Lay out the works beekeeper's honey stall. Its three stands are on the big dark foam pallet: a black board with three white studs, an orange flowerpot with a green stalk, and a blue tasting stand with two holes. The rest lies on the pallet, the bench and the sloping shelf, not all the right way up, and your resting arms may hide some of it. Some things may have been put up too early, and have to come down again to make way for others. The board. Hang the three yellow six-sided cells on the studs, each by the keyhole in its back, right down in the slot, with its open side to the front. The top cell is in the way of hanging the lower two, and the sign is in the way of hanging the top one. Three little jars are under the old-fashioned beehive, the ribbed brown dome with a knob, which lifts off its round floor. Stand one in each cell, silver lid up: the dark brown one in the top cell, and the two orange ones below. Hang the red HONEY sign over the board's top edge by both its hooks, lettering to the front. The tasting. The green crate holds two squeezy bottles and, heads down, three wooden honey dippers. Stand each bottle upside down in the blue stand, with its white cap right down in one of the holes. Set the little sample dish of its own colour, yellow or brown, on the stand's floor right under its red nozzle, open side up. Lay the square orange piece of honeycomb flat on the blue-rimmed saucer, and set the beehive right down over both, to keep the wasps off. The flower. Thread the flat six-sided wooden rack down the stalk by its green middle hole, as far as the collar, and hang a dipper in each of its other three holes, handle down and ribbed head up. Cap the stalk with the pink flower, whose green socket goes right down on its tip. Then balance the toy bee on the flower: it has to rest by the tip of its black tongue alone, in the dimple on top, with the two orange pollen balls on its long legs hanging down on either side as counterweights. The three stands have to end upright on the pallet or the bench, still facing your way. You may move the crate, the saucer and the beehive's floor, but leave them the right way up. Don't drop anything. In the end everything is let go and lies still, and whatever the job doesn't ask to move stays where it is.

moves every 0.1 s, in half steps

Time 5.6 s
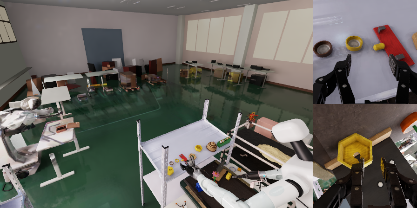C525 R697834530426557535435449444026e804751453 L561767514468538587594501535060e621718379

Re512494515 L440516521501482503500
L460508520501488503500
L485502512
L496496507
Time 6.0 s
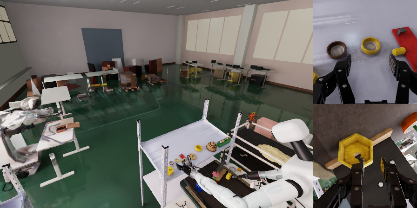C525 R697834530426557536434450444026e805750455 L554769516461538584591502541060e620718385

L500498504
hold
hold
hold
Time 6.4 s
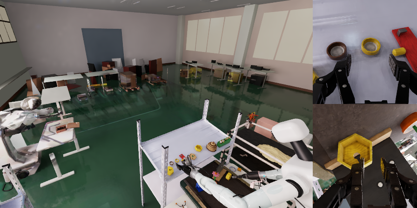C525 R697834530426557536434450444026e804751455 L554769517461538584591502541060e621719386

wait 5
R491506504 L496502510
R482514506500498500500 L492506521
R471522508 L491508534
R468528510497498501500 L491510544500500500500
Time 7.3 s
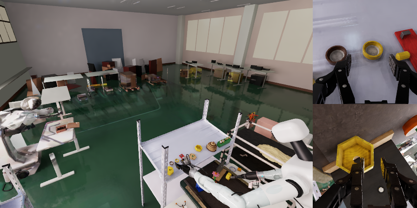C525 R693837532426557535435451442026e800752457 L552771521461538584591504541060e621720391

R464524513e460508527 L492512547
R467522512e461506525 L490512546
R476516509 L493510534
R485512502 L500508523
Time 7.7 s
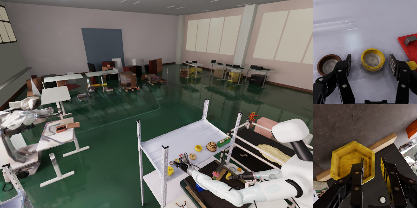C525 R688841534425557534435450442026e793753461 L550773527461538584591504541060e623722401

R493504500499500502474 L502502513501500498460
R497502498499500502474 L501500506501498498460
R498500499499500502484 L502500501500500500460
L503502499499502502464
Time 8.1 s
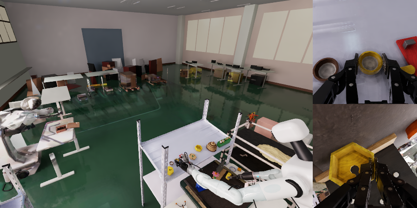C525 R687841534425557534436450442004e792754461 L550773529461538584591503541037e623723403

L499504497500500500464
L499504497500500500464
R498496499 L501498498
R500492500 L501494498
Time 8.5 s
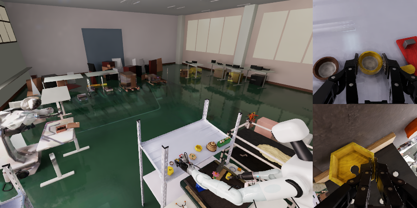C525 R687841534425556534436449443004e793753461 L550773529461538584591502541037e623722402

R501484498e530488516 L500482496
R503478499e538484522 L497472493
R502460523 L505456473498502503490
R499446544502496497497 L515448453497504501490
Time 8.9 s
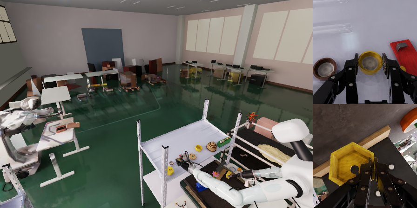C525 R687835536425557533436447444004e798750467 L553768526463539584591500541037e621719395

R496454575504492498497 L526466420493508503490
R495470591507490497497e464484565 L532490395492508502490
R495482572 L547520383488508500490
R490484546499496502497 L552530386489506498490
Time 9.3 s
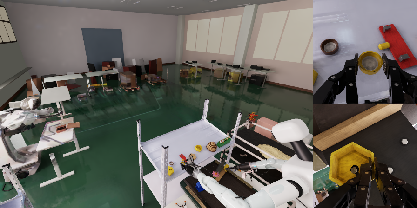C525 R686829551424557531438450440004e795746479 L563766510468542585594500535037e619711376

R495496516 L554542395491506499490
R499498506 L556558398491506499490
R498500496 L558586411490506496490
L560606422490506496490
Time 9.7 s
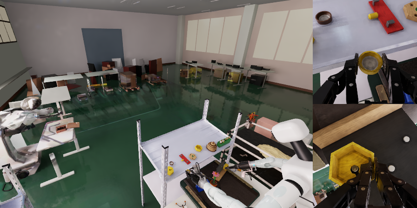C525 R685829552424557530439450439004e793745481 L572774494471544585595503531037e624711361

L572618441493504493490
L583624453492504490490
L587614474494506494490
L586602487496504495490
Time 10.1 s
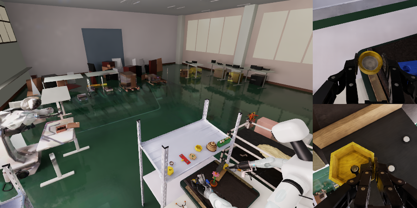C525 R685829552424557530439450439004e793745481 L586794487475548584596502527037e633722357

L590598499496502495490
L592588508498504496490
L594578519
L594576523498502496490
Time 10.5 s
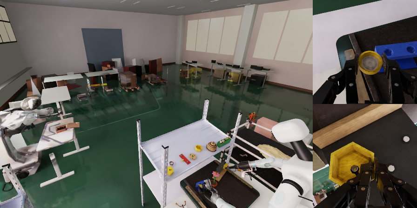C525 R685828552423557530439449439004e793745481 L604812488478551583597501526037e642734358

L595580529e542554526
L582570539500504500490e561566535
L571580544501504498490
L577594543499504494490
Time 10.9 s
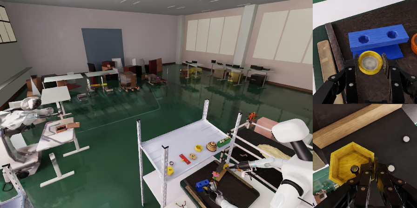C525 R685828552423557530439449439004e793745481 L617828494480552583598504522037e654746366

L571588544501498491490e588564571
L566576548501500494490
L542552538501498494490
L533536530501498494490
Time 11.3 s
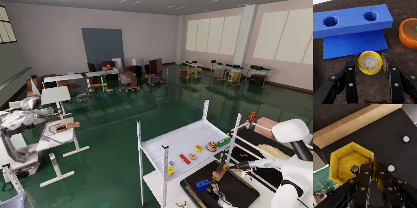C525 R685828552423557530439449439004e793745481 L628842500481553582598501521037e667755377

Re506494506 L514514518
Re506494506 L504502509
L498496503
hold
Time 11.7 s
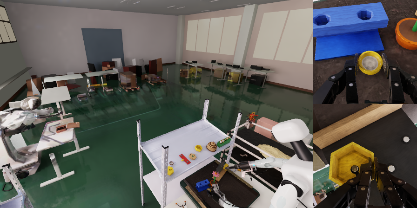C525 R685829552424557530439450439004e793745481 L629843502482553583598500522037e669756380

hold
hold
hold
hold
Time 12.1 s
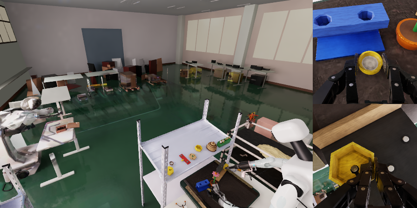C525 R685828552423557530439449439004e793745481 L629843502482553583598500522037e669756380

hold
hold
R500504500502498504497 L504494505505500496490
R500508500506498506497 L506488506509498494490
R494508499499500506497 L502496513505498496490
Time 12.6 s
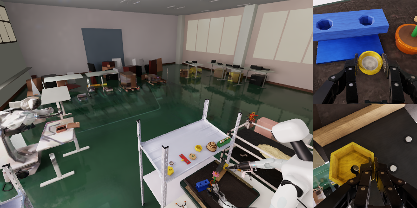C525 R686830553422555531440450437004e791746480 L629841503482551584597498522037e670757381

R488504500 L499504521
R491496506 L493504526
R494496501 L492502528
R498500496 L490504531e478496531
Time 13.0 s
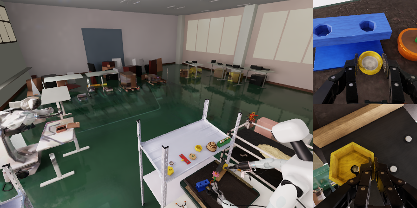C525 R684829554422554530441449437004e789746481 L628842507482551584597497522037e669757386

L489504536e477496537
L482506536
R499502497 L480504537
L491502530
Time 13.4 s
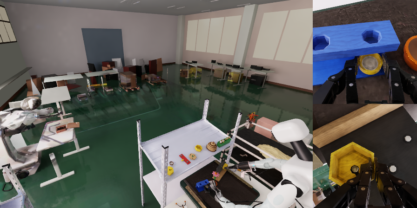C525 R684829554421554530441449437004e789746481 L625844514482551584598498522037e666756394

L494504517
L497508508
L499508506
L501502506501500498515
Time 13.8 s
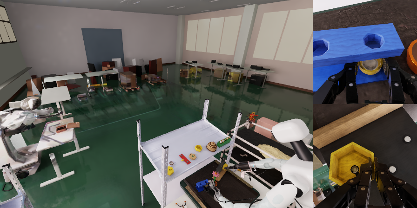C525 R684829553421554530441449437004e789746481 L625845515482551584597497522038e665756398

L501502503499500497515
L500502500498500499514
hold
L497500498
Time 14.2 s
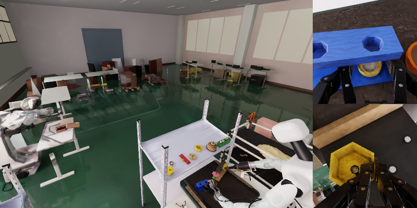C525 R684829553421554530441449438004e789746481 L625844516482551584597496522052e665756398

L499504494
L499502497
L501496487
L504488479
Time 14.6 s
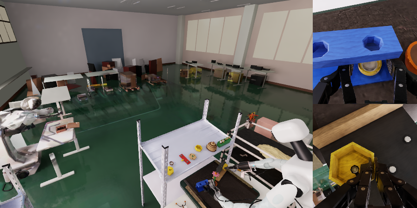C525 R684829553421554530441449438004e789746481 L625843515483551584597496522052e665756395

L505480458
L507472443
L479452435509490494500
Re508494505 L449434435516480486500
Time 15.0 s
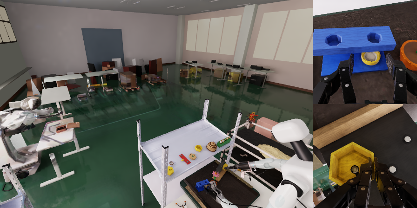C525 R684829553421554530441449438004e789746481 L623835506480548586596491527052e665755381

Re508494505 L428420446517478487500e485480425
R502500504 L429414456516480493500e480478433
L424414460514482497500
L425412465513486498500
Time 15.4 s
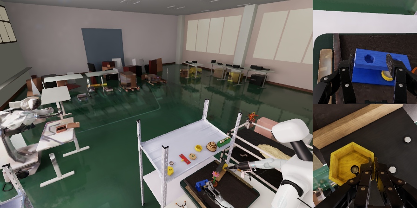C525 R684829553421554530441449438004e790746482 L608817498471538588590481538052e662751369

L422408470511486502500
L421406472510486504500
L419406475508488505500
L415408478507488507500
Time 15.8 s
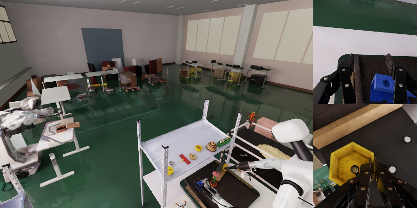C525 R684829553421554530441449438004e790746482 L595801494463532587587480545052e658746362

L407412482506488509500
L405416486506488509500
L399418492505488510500
L397416499505488510500
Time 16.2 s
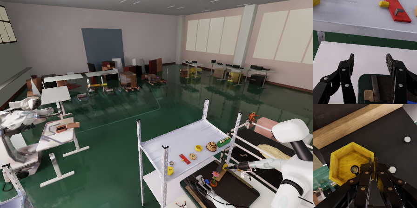C525 R684830553421554530441449438004e790746482 L574783491453526584584483552052e649740360

L394416507504486509500
L393418509502486508500
L413428514500488507500
L430442518497488505500
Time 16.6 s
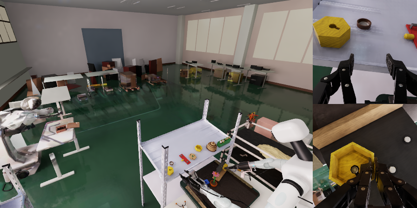C525 R684830553421554530441449438004e790746482 L556772492444525579579485560052e638733363

L445450520497490505500
L442442521499492506500
L447454528496488502500
L453466537493484500500
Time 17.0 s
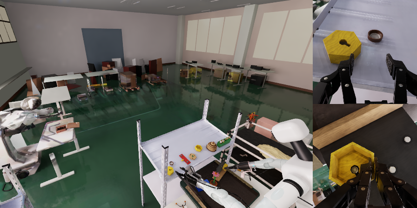C525 R684830553421554530441449438004e790745482 L547768496438529573574489566052e628725370

Re507494507 L457458546493484500500
Re507494507 L457452551494486499500e457460577
L475474560492482495500
L493496568487478490500
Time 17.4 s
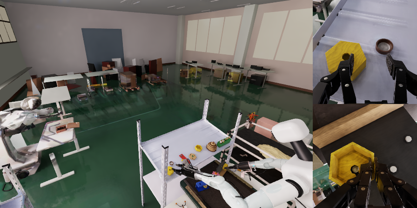C525 R684829554422554530441449437004e791745483 L540767503430537561564494576052e621719385

L515506566491484488500
L523502557497490489500
L519506530497496493500
L512508515
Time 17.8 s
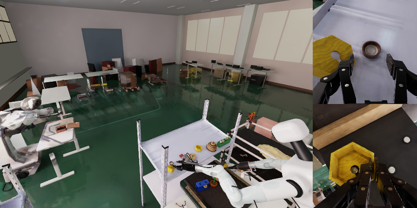C525 R684830553421554530441449438004e791745483 L543767511429543556559494580052e621718399

L503506502
L501506498
L503506499
L503506499
L503506499
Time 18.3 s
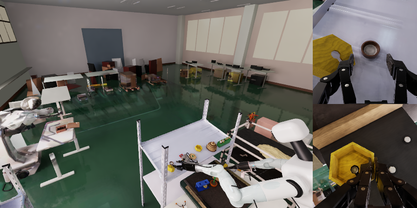C525 R684830553421554530441449438004e791745483 L543767511429543556559494580052e621718400

L501506498
L501506498
L499504497
L499504497
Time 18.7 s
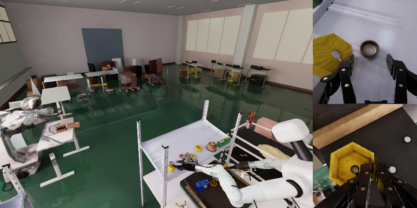C525 R684830553421554530441449438004e791745483 L543767511429543556559493580052e621718400

L499504497
L499504497
R499500502 L491508504
R498500503 L485512509
R498502503 L476518516
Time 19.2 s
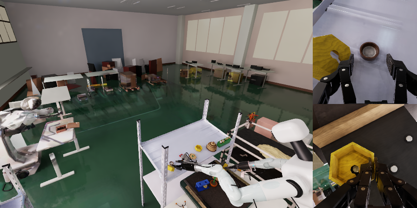C525 R684830554422554530441449438004e790745483 L542768513429543556559493580052e621718401

R494502501 L470522521500498500500
R492500502 L473508533
R491498504 L477500540
R491498504 L484496533
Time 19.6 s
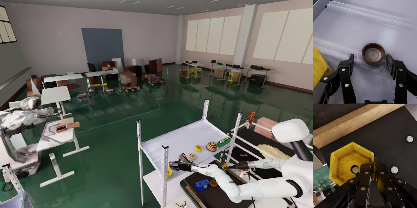C525 R683830555422554530441449437004e789745484 L535773516428544554558494581052e622719407

R490500508 L492498524
R492502505 L500500514500502500460
R496502502 L505500510500502500460
R498508499 L510502511501502498460
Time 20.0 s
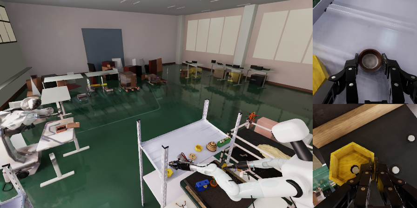C525 R682830556421554530441449437004e786744485 L533773517428544554558494581037e623719409

R498516499 L509498508501502498464
R499518497 L507496507501502498464
R502520497 L507496507502502501464
R506518494 L506492506
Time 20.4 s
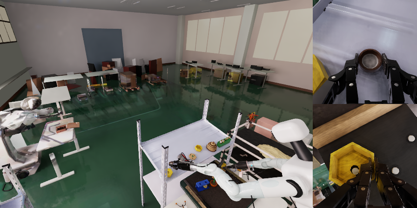C525 R681831556421553530442449437004e783745485 L534773517428544554558493581037e622718409

R509518494 L507488504
R509518494 L507478504
R509516494 L503468502
R509514494 L515442488502506501490
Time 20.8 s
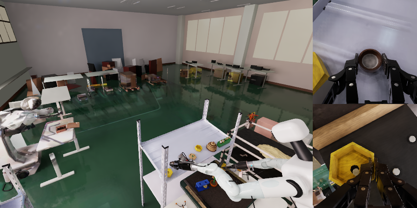C525 R681831556421553530442449437004e783745485 L536771516430545555558493581037e621717405

R507514493 L528424470504512500490
R507514493 L535436439506526506490
R504508493 L539464414506538509490
R502504497 L532500414501534510490
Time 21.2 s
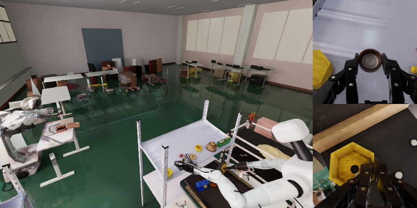C525 R682833556421554530441449438004e783745485 L546763507441542570573491567037e617711384

L521512428497526512490
L531516453498524511490
L536518457499524509490
L540522462497522508490
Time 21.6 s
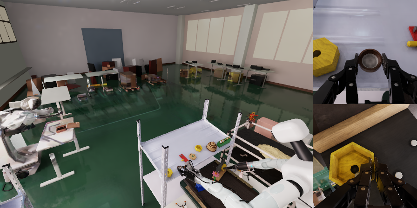C525 R682833556421554530441449438004e783745485 L552766499450538578583495556037e619708370

L551528468495520508490
L556528474496520507490
L561528477496520507490
L579546476495524508490
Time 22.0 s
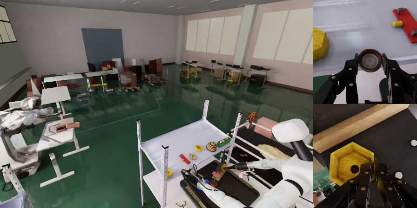C525 R682833556421554530441449438004e783745485 L562771493459538583590502543037e623710362

L601562478492528509490
L612590483491526504490
L606594493491522504490
L595594503493514500490
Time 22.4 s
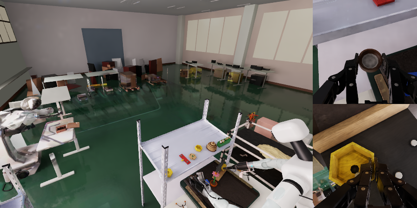C525 R682833556421554530441449438004e783745485 L581787489471542586596509528037e629718358

L586594509494510499490
L579596514495506497490
L574598518495502497490
L574600520494498494490
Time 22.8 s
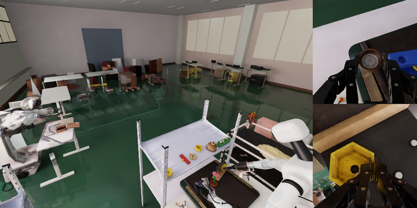C525 R682833556421554530441449438004e783745485 L594808490473547584596509526037e637730361

L573600522495494492490
L572600524495490490490
L572600524496488488490
L567590525496488488490
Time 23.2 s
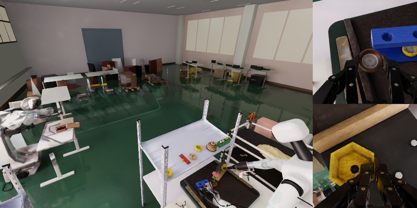C525 R682833556421554530441449438004e783745485 L606830492470554579594505532037e649744367

L562584525496486488490
L546556524498488492490
L534534526501492494490
L514510518
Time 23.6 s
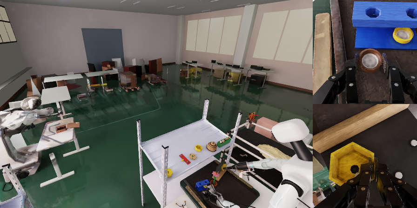C525 R682833556421554530441449438004e783745485 L614842494468558575592500539037e659751374

L504496512
L497486512
L495486511
L497486512
L495486511
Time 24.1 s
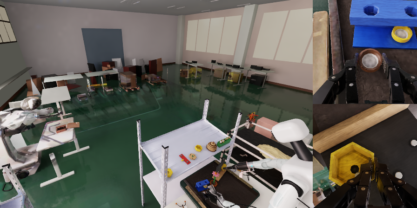C525 R682833556421554530441449438004e783745485 L615842495468558575592500540037e660752374

L496488510
L497492505
L499496502
hold
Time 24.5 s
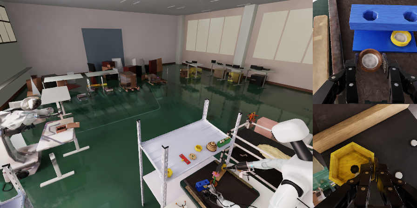C525 R682833556421554530441449438004e783745485 L615841496468557575592500539037e660752375

hold
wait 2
R501500498500500500515 L495504511500502500490
R500500500500500500515 L489506521498504499490
R500500500500500500512 L485506528499504497490
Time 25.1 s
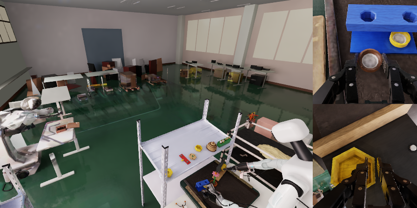C525 R683834554422555529441449437014e783745485 L615842497469558576593499538037e658752377

R495490511 L477500530500504500490
R504490500 L477502533
R515494488 L481502538
R537502471 L486504541
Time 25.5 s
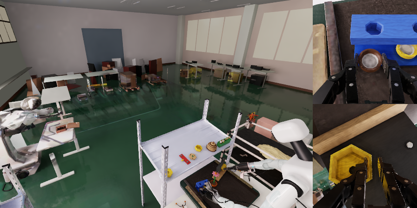C525 R683832554421554530441448437017e786745483 L610843503470558576593500536037e653751383

R549504462498502499500 L490504543
R562510480475522506500 L493504531
R568512504453542511500 L497504520
R566508522444550515505 L502508508
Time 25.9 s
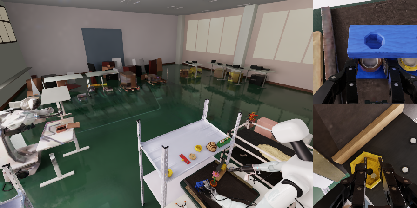C525 R694834549423556532436435458017e798745478 L609844509471558576593500536037e653751390

R564506526441552515505 L501508506
R565504528443554516512 L501506506501500498516
R564502530446554516509 L501502503500500500516
R565502528446556518514 L499500502500500500514
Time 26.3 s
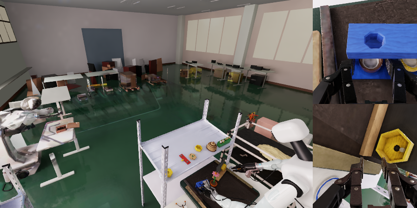C525 R707836552429561535441421517028e807739481 L609845509471558576593499536048e653751392

R564500530448558519510
R562502529448560519514 L505496492
R562502529450560520509 L507488481
R564504530451560522514 L513480464
